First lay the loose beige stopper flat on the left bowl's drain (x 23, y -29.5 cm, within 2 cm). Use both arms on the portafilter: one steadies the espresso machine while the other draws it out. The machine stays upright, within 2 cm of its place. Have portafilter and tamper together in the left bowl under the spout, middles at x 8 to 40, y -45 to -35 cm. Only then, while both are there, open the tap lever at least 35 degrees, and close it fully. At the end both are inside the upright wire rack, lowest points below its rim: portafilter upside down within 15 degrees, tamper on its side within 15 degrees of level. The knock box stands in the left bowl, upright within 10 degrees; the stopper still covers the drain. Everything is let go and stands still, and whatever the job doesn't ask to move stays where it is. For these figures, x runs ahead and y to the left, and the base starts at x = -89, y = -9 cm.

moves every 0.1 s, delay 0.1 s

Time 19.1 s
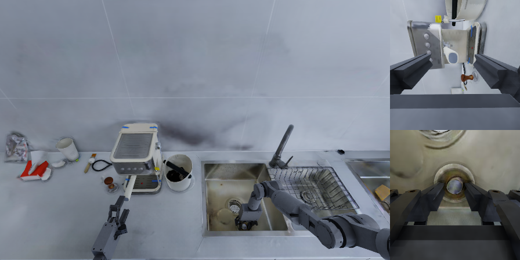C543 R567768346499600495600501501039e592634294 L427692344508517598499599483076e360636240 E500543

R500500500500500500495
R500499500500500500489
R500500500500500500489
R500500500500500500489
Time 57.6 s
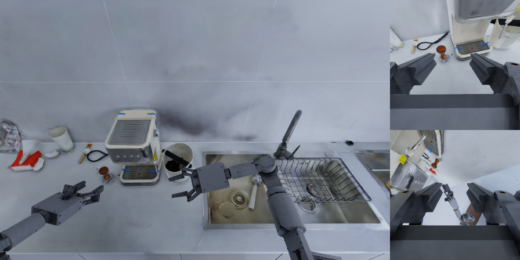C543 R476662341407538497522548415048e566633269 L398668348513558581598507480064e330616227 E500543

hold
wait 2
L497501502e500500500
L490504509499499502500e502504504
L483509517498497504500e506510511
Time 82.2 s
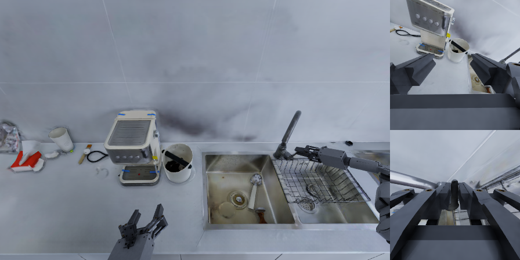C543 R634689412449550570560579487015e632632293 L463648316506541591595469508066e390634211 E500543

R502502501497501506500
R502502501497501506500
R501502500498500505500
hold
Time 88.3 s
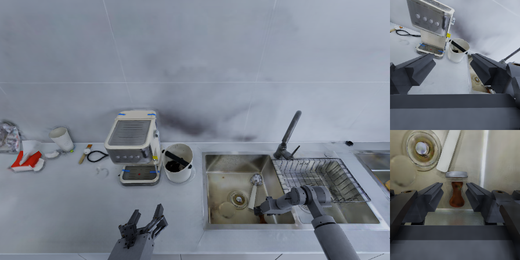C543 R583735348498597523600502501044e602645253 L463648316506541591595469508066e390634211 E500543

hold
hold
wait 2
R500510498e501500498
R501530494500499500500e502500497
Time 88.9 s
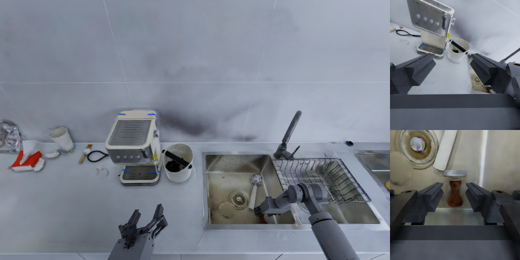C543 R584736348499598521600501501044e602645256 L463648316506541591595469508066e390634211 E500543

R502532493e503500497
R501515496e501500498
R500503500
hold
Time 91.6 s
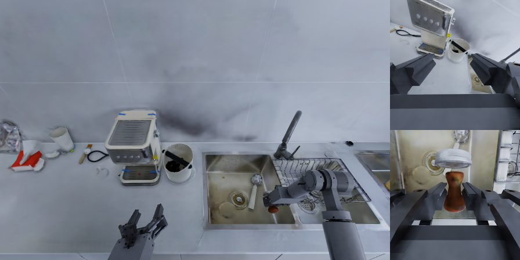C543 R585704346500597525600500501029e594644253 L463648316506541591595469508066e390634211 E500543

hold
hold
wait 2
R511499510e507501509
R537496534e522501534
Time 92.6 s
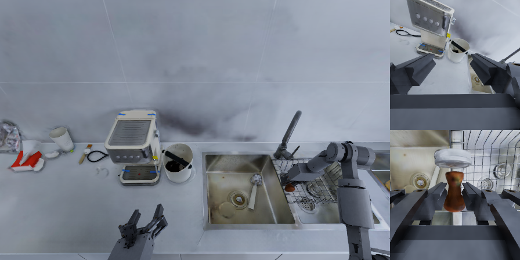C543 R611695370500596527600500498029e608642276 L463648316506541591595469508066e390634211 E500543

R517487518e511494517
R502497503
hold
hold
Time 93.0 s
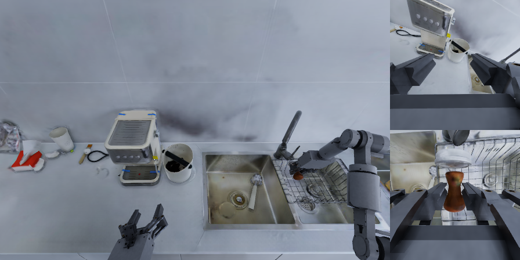C543 R619690378499596529600502496029e614639285 L463648316506541591595469508066e390634211 E500543

hold
hold
R502504502499501500490e501499502
R509514508498502500490e503497506
R518525515498504500490e505496510
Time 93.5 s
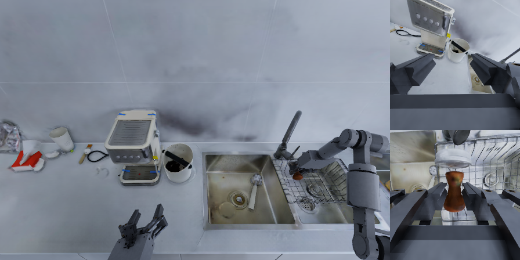C543 R620691379499596528600502496029e614639286 L463648316506541591595469508066e390634211 E500543

R524534518497505500490e507494512
R525540516496505500490e508493515
R524541513497505499490e508493514
R521537510497505499490e507493513
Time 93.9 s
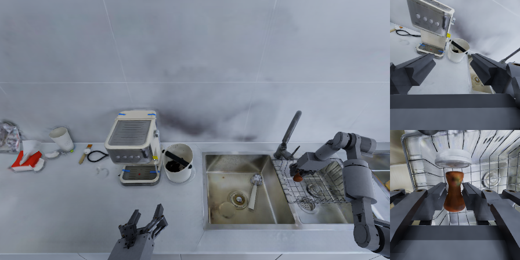C543 R629707386501597523599501489029e617636292 L463648316506541591595469508066e390634211 E500543

R516529506497504500490e506493512
R510517504e504496507
R504506501e501499502
hold
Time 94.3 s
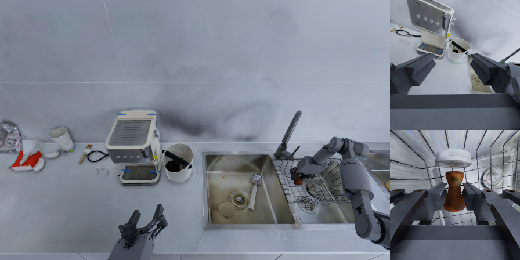C543 R635718388503598520599501484030e619634295 L463648316506541591595469508066e390634211 E500543

hold
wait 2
R500504500e500500500
R500512501e500500500
R500514500e500500500
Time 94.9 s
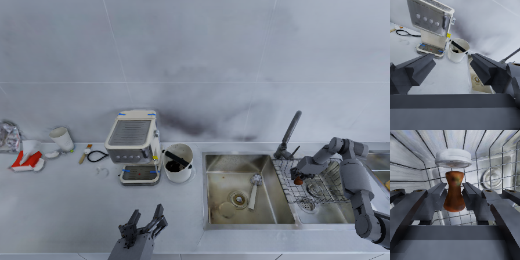C543 R635719388503598520599501483030e619634295 L463648316506541591595469508066e390634211 E500543

R500506500e500500500
hold
hold
hold
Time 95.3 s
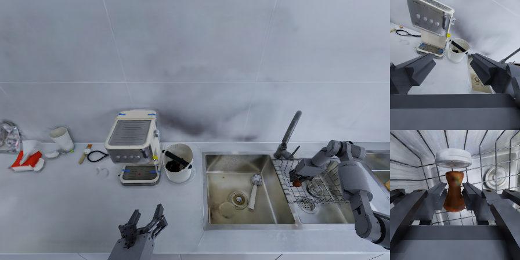C543 R635722388503598520599501483030e619634295 L463648316506541591595469508066e390634211 E500543

hold
R500500500500500500517
R500500500500500500517
R500500500500500500515
R500500500500500500506
hold
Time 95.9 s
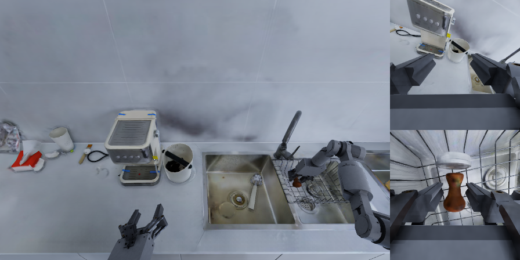C543 R635722388503598520599501483044e619634295 L463648316506541591595469508066e390634211 E500543

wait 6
R499493500e500501498
R496476502503499501500e499503494
R492460502505497502500e498505489
R489453498505496501500e497505489
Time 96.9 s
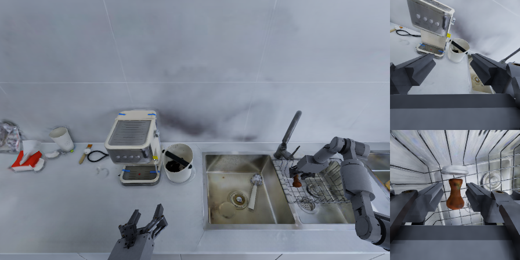C543 R634714389502597524599502485044e619635294 L463648316506541591595469508066e390634211 E500543

R489457494505497501500e497505489
R492472494503498501500e498503492
R496490497e499501497
R499498499
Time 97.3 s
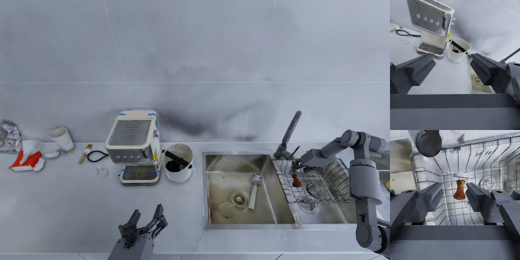C543 R631699388500596529599504489044e618636291 L463648316506541591595469508066e390634211 E500543

hold
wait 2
R495502499e497501498
R481505497500503498500e488504494
R463507495501506496500e477507488
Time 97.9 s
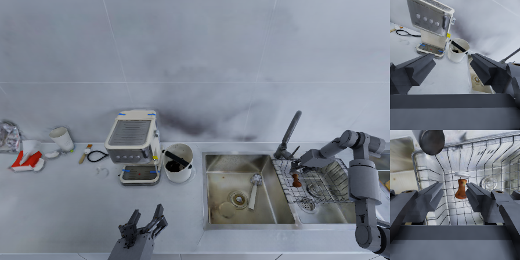C543 R628700387500596529599504488044e616637290 L463648316506541591595469508066e390634211 E500543

R448506494503506495500e470508483
R438501494505506496500e466508481
R435495495507506497500e465506480
R437491496508505498500e468504481
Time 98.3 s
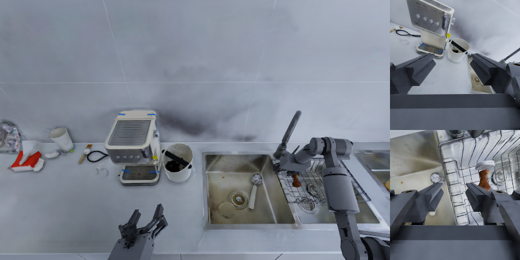C543 R606701385509594534597499477044e604640283 L463648316506541591595469508066e390634211 E500543

R447489497507504500500e475502484
R467492498505502500500e485501490
R488496499e495500495
R498499500
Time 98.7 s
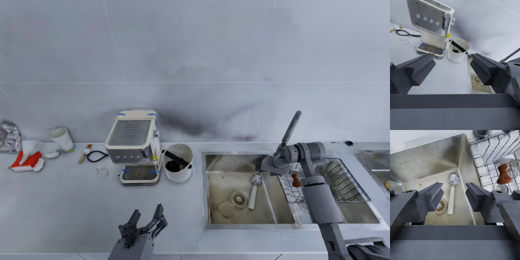C543 R587697384512590542596501472044e595641277 L463648316506541591595469508066e390634211 E500543

hold
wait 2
R500504501e501500500
R499515505500501500500e501499502
R497529510500502500500e501499505
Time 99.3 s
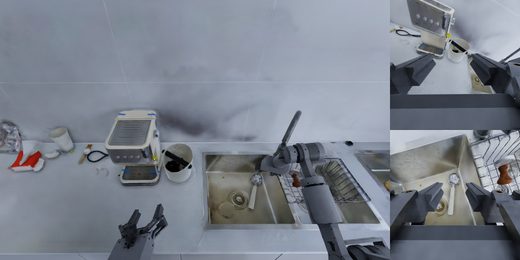C543 R587699384512590542596501472044e595641277 L463648316506541591595469508066e390634211 E500543

R495541512499503500500e502498508
R495548510499503500500e502498510
R496551507500503500500e502498508
R498550503500503500500e502498508
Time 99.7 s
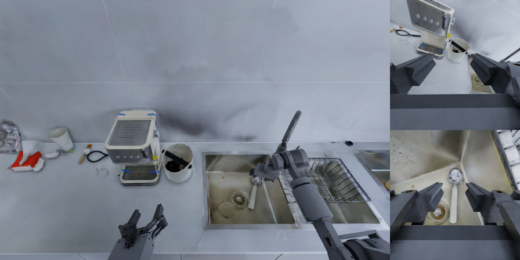C543 R585718388514590540594501467044e595640280 L463648316506541591595469508066e390634211 E500543

R499544500e502498508
R500534498499501500500e502498507
R500520498e501498505
R500507500e500499502
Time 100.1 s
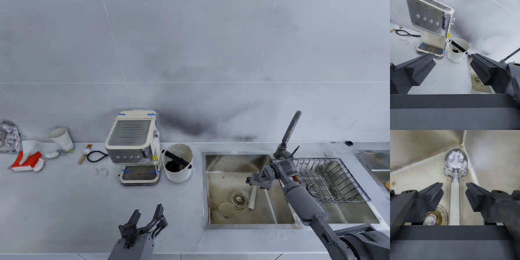C543 R584735388515591539593500464044e596640283 L463648316506541591595469508066e390634211 E500543

hold
hold
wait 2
R500506501e500499502
R501520502500501500500e500497507
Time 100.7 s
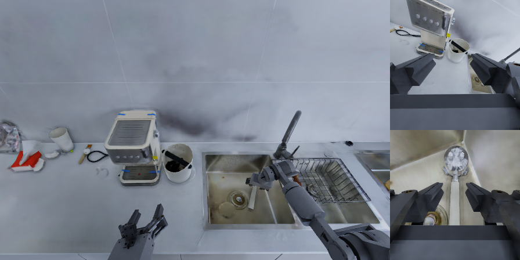C543 R584737388515591539593500464044e596639284 L463648316506541591595469508066e390634211 E500543

R502528501e500496511
R501522500e500497508
R500509501e500498504
hold
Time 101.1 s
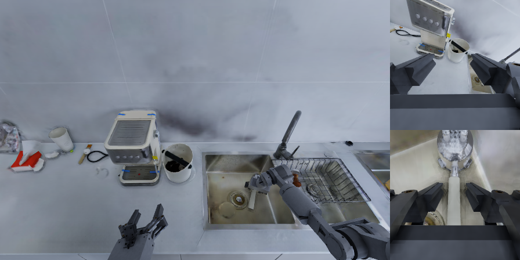C543 R585746388515591539593500463044e596638287 L463648316506541591595469508066e390634211 E500543

hold
hold
hold
R500500500500501501460
R500500500500500500460
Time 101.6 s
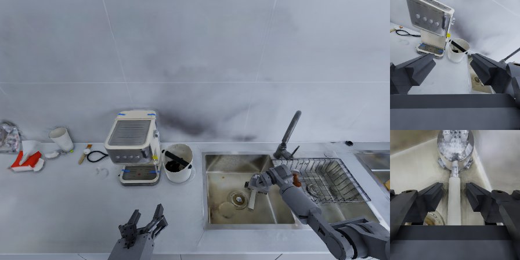C543 R585746388515591539593500463038e596638288 L463648316506541591595469508066e390634211 E500543

R500499500500500500468
R500499500500500500479
R500501499500500500479
R500500500500500500479
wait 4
R500497500e500500498
R499488502e499501496
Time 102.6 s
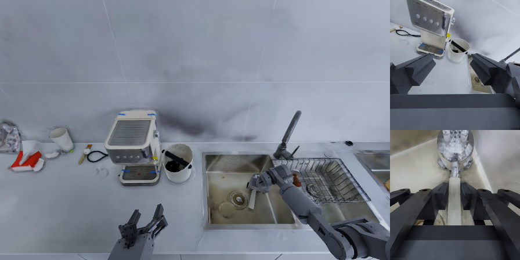C543 R585746388515591539593500463022e596638287 L463648316506541591595469508066e390634211 E500543

R497478503e498502494
R496468503501500499490e497502492
R496459500e496503489
R497453497500500499490e495503488
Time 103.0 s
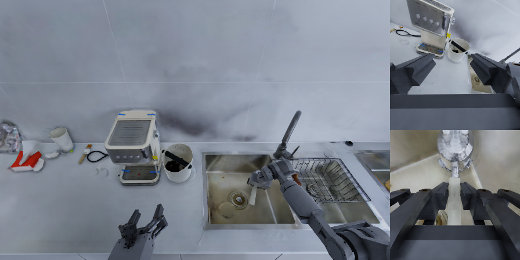C543 R584735389516591539593500463022e595639285 L463648316506541591595469508066e390634211 E500543

R499449493500501499490e494503487
R501448487e494503486
R501447483500502500490e494503485
R503450478e495503486
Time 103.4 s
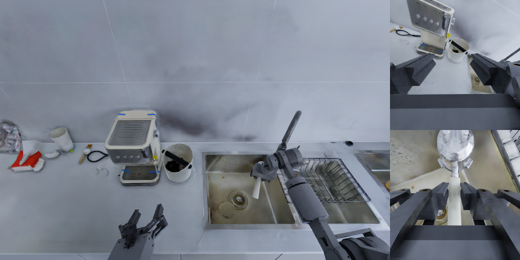C543 R584712385517590539592499462022e593640279 L463648316506541591595469508066e390634211 E500543

R503454476500501501490e495502486
R504460475500502502490e495502488
R503468478e496501491
R502477483500501501490e497501494
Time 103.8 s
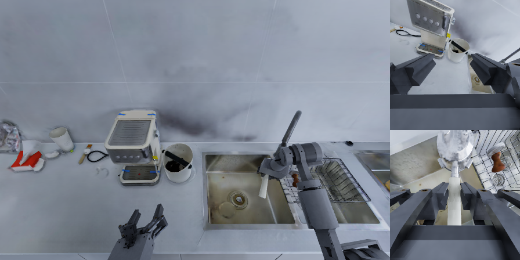C543 R585693375517591539592500460022e591641274 L463648316506541591595469508066e390634211 E500543

R501487489e498500497
R500495496e499500500
hold
hold
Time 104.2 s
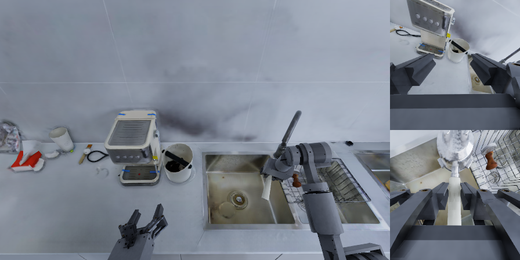C543 R586688371516591538591501459022e591641273 L463648316506541591595469508066e390634211 E500543

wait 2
R537511506499508499490e515501507
R620528517498525499490e551501520
R680527518499537500490e577497527
R612509509501522499490e548496516
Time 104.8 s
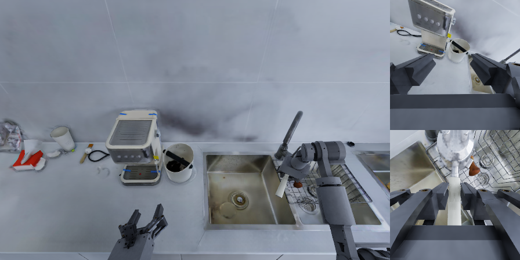C543 R619696376525592531578500438022e602641277 L463648316506541591595469508066e390634211 E500543

R564500503502512499490e529496507
R535501501501507501490e517497505
R514498501
hold
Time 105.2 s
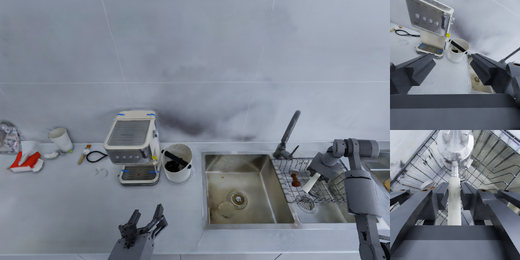C543 R647697377531591527565501424022e616640281 L463648316506541591595469508066e390634211 E500543

hold
hold
R505506502500501500490e501499501
R518522505500503500490e505499502
R532539505500504499490e511498502
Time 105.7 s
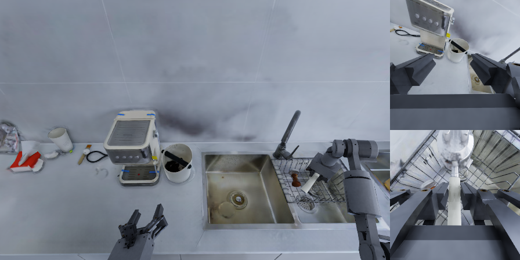C543 R648700378531591527565501424022e617640281 L463648316506541591595469508066e390634211 E500543

R538547502500505499490e514497502
R534543499500505500490e512497503
R522528498500504501490e508498503
R509510499e504499502
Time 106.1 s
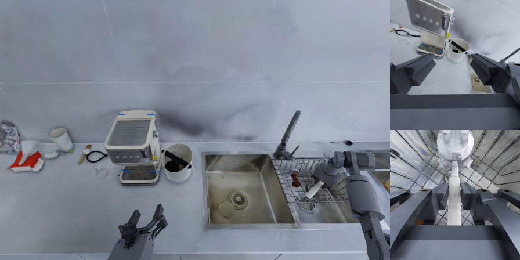C543 R662718378533591525559500419022e621639282 L463648316506541591595469508066e390634211 E500543

R502501501
hold
hold
hold
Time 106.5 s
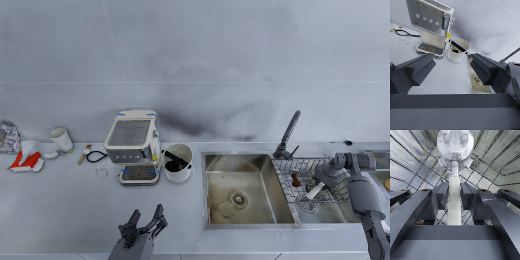C543 R664720378533591524558500419022e622639282 L463648316506541591595469508066e390634211 E500543

R500504500e500500500
R500512500e500500500
R500513500e500500500
R500506500e500500500
hold
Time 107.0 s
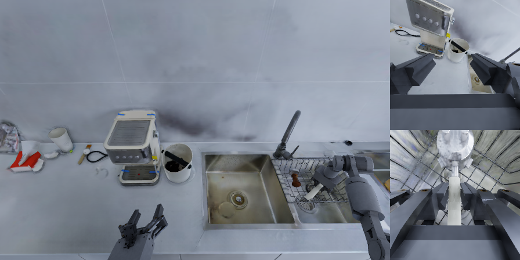C543 R664723379533591525558501419022e622639282 L463648316506541591595469508066e390634211 E500543

hold
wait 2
R500500500500500500525
R500500500500500500525
R500500500500500500522
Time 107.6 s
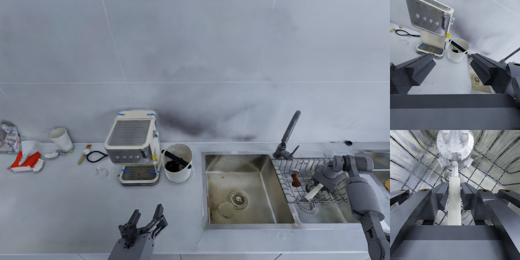C543 R664723379533591525558501419031e622639282 L463648316506541591595469508066e390634211 E500543

R500500500500500500506
hold
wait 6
R496493502500497499500e500501498
R487476506501491499500e499502493
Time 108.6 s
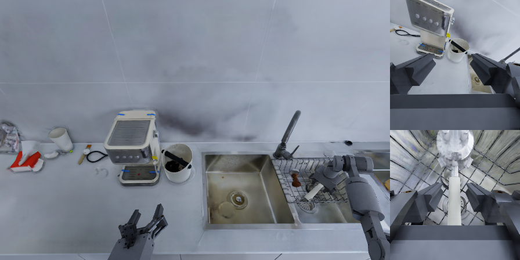C543 R664723379533591525559501419044e622639282 L463648316506541591595469508066e390634211 E500543

R476460508502486498500e499504488
R468453506502483498500e499504485
R467457502502483498500e499504486
R477472499501489499500e499503490
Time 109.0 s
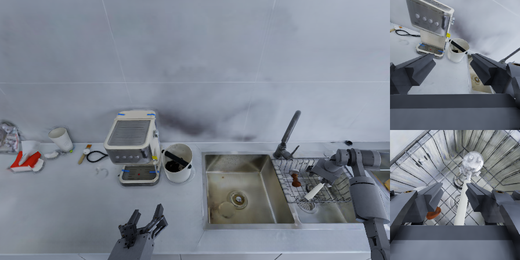C543 R653705382530589535575501434044e622640278 L463648316506541591595469508066e390634211 E500543

R490490498500496500500e499501496
R498498500
hold
hold
